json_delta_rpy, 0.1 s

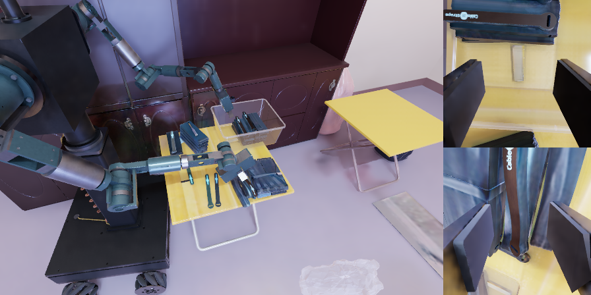R 623 -102 114, 34 25 -91, -88 -26 -40, 35. L 619 249 215, 35 7 -93, 19 -98 0, 45. Camera 439 -738 920, 10 71 -69, 99 -14 0

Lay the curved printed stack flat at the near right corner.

{"right": {"position": {"x": 5.0, "y": 4.9, "z": -11.6}, "rotation": {"roll": 0.6, "pitch": -0.4, "yaw": -0.2}}, "left": {"grip": 0.56}}
